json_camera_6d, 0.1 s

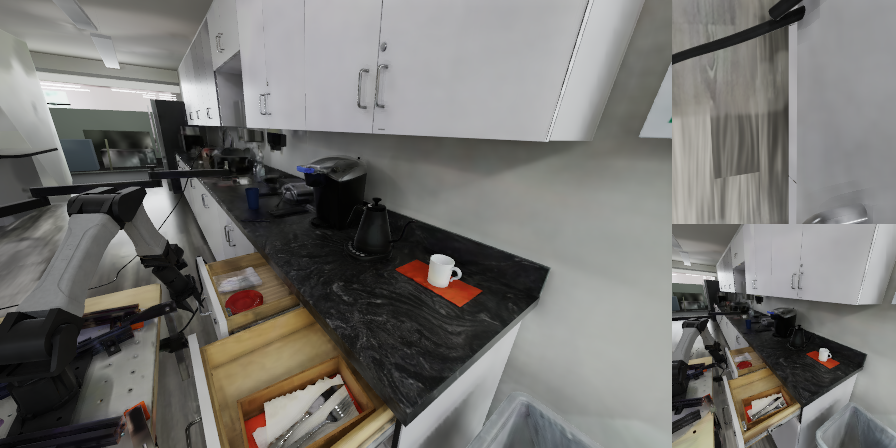R -489 298 879, 20 75 63, 78 -51 36, 30. Camera 664, 3 -93 -36
{"arm": {"position": [-0.489, 0.298, 0.879], "rotation": [-0.594, -0.423, 0.685, 0.781, -0.509, 0.363], "gripper": 0.030}}

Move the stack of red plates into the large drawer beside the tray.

{"arm": {"position": [-0.485, 0.262, 0.864], "rotation": [-0.598, -0.414, 0.686, 0.781, -0.494, 0.383], "gripper": 0.030}}
